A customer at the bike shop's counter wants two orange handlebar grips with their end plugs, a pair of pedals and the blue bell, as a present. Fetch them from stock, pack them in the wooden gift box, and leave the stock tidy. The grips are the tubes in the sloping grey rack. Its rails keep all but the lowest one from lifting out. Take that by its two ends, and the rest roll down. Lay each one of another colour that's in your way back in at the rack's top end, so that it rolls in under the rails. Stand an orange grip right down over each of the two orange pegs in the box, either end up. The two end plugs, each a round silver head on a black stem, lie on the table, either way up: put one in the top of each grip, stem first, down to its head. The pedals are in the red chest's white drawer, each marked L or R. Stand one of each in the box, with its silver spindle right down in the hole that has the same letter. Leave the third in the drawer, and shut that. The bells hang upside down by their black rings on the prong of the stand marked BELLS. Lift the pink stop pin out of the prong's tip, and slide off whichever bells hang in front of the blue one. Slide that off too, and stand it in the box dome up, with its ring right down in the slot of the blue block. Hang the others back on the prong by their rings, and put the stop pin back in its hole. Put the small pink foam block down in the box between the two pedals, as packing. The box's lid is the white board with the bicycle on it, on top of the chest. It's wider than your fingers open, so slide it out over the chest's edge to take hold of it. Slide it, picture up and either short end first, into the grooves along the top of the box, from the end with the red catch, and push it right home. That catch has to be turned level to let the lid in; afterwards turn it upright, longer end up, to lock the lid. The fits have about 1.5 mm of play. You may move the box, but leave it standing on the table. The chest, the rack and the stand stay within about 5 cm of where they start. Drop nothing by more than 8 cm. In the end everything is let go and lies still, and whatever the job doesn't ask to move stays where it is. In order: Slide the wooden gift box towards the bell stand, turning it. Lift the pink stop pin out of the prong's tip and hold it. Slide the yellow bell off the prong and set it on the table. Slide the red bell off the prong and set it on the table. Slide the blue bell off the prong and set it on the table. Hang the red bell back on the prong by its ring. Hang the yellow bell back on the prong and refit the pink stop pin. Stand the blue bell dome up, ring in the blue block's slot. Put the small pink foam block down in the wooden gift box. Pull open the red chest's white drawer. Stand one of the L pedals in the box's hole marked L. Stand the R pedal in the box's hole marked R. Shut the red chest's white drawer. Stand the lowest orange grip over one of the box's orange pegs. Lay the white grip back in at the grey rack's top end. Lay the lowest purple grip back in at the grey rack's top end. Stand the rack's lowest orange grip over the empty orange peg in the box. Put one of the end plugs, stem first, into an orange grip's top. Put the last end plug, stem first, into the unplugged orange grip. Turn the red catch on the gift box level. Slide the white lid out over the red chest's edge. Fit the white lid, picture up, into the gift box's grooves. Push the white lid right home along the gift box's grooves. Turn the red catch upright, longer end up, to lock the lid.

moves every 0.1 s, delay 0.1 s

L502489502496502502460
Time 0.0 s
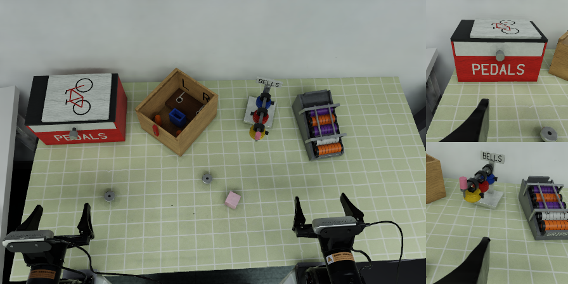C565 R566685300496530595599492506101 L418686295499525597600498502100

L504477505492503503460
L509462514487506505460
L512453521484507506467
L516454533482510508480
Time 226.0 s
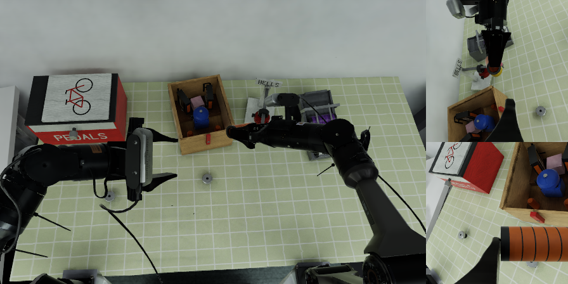C565 R520672337429560537570558541084 L484645309578556526496547412059

R473484486500495510490
R473484484499495510490
R471482481498495512490
R466479477498494514490
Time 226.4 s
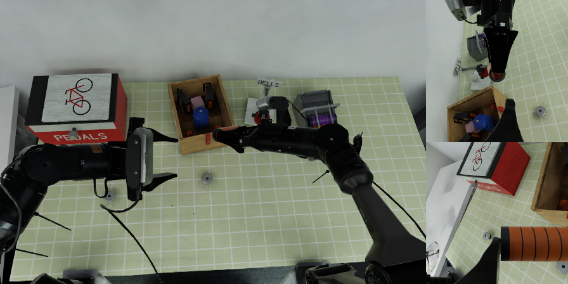C565 R511667332421551533561566544084 L484645309578557526496546412059

R467479475497494514490
R471482477497494513490
R476485480498495511490
R482488484498496508490
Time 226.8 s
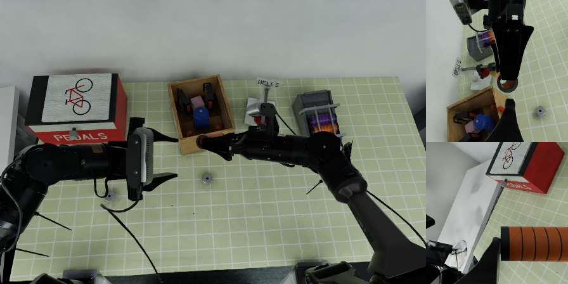C565 R503662325414542528550574544084 L484645309578557526496546411059

R485490486499496507490
R488491488499497506490
R489493489498497505490
R490493490499497505490
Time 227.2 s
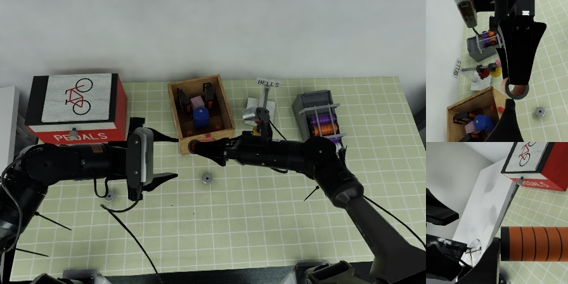C565 R498659321410535524543579544084 L484645309578556526496546411059

R491494491499497504490
R491494491499497504490
R492494490499497504490
R492495491499497504490
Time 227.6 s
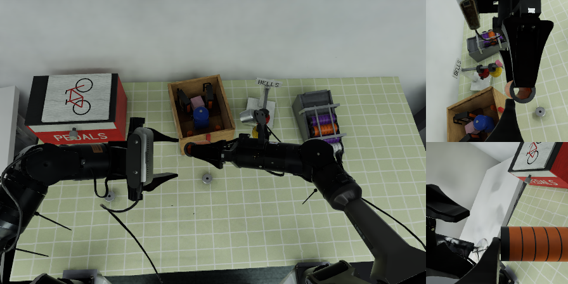C565 R496658319408532523539581543084 L484645309578556526496546411059

R494496493499497503490
R495496495500498502490
R497497496
R497498496
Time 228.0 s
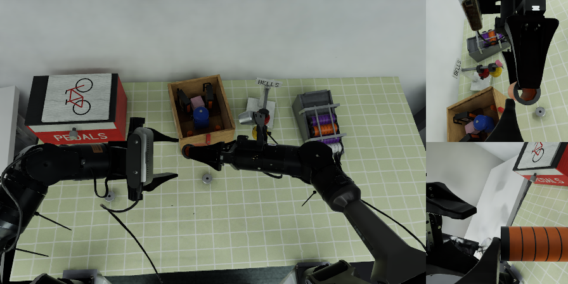C565 R495657317407531521537583542084 L484645309578556526496546411059

R498498497
R497498498
R497497498
R498497498
R498497498
R498497498
R498498498
R498497498
R498498498
R498498498
R498498498
R498498498
R498498498
R498498498
R498498499
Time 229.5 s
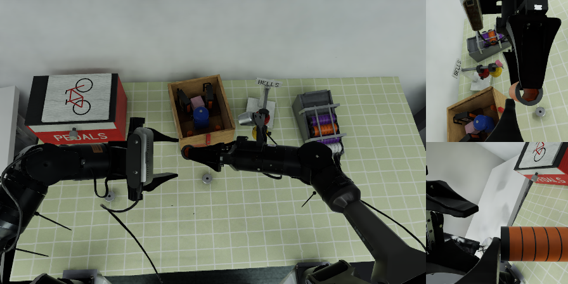C565 R494657317407530521536583543084 L484645309578556526496546411059

R499499499
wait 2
L504504505500501499500
L508508509500502498500
L511510511
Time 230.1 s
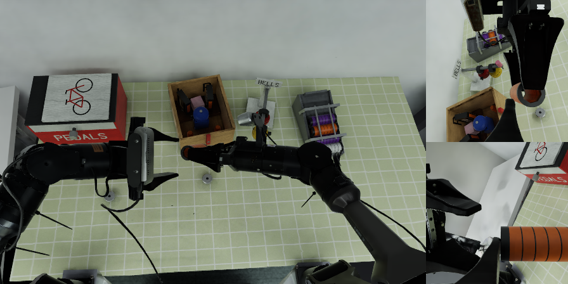C565 R494657316407530521536583543084 L484645309579556526497546411059

L510511510
L508510506
L507509503
L507509502
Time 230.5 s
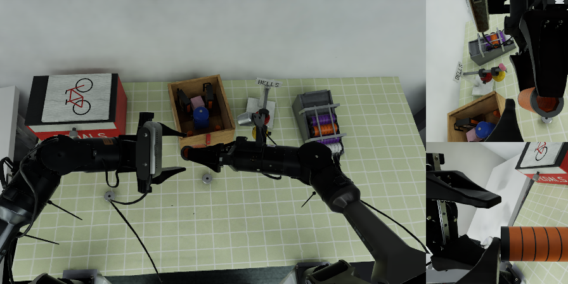C565 R494657316407530520536583543084 L488647313580554525496546411059

L507509501
L505508501
L505508501
L506508501
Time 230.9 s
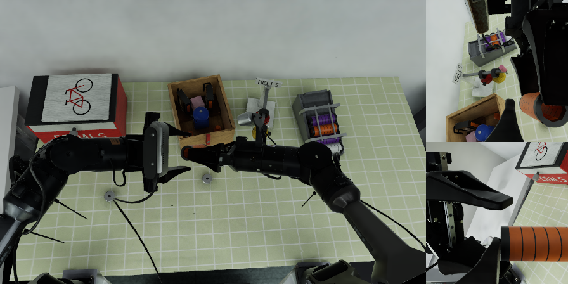C565 R494657316407530520536583543084 L490649314580554525496546412059

L504507500
L502506499
L500505499
L500505499
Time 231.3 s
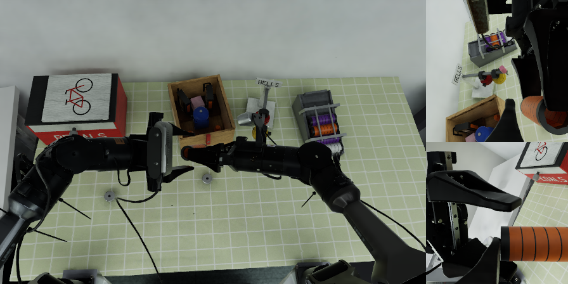C565 R494657316407530520536583543084 L492650314580554525496547412059

L499504499500501501461
L499504499500501501461
L499504499500501501475
L499503500501501500492
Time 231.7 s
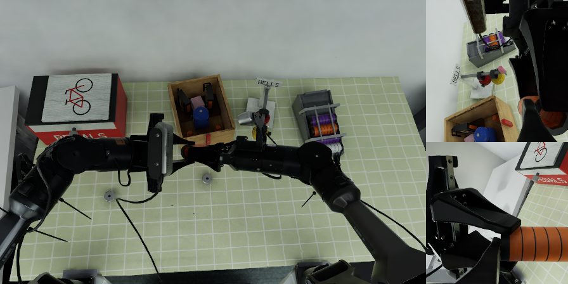C565 R494657317407530521536583543084 L492650314580554525496546411030

L499503500501501500492
L499503500501501500492
L499503499
L499503499
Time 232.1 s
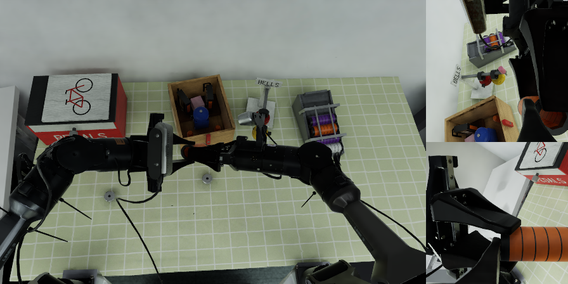C565 R494657317407530521536583543084 L492650314580554525496546412030

L499503499
L499503499
L499502499
L500502499
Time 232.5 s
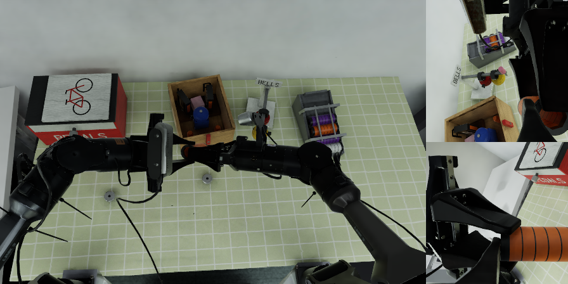C565 R494657317407530521536583543084 L492650314581554525496547412030

L500502499
L499502499
L499502499
L499502499
L499502499
L499502499
L499502499
L499502499
L499502499
L499502499
L499502499
L500502499
L500502499
hold
L499502500
L499502500
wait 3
R500499500500499500517
R500499500500499500517
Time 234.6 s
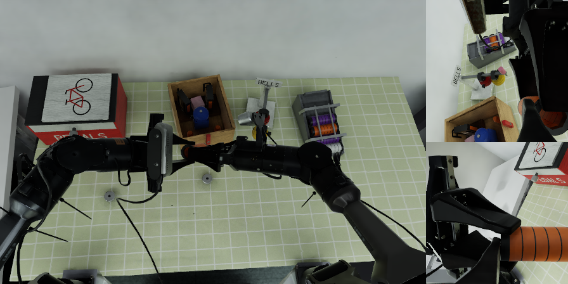C565 R494657317407530521536583543086 L492651314581554524496547412030

R500500501500500500512
R502501506
R502501506 L500498501
R502501506 L500498501
R514498504
R525495501 L500498501
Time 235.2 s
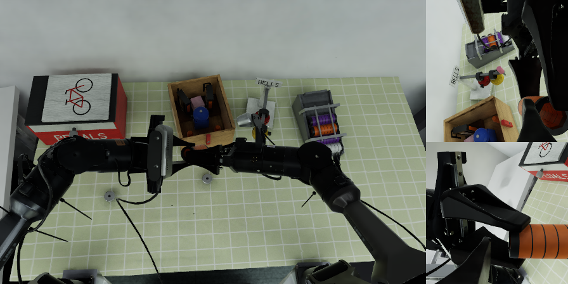C565 R494656315406529518534584543100 L492651314581554524494547412030

R538496501501503497500 L500498501
R546499503501504494500
R537503506501505494500 L499500502
R531518517500508490500 L495496504498498501490
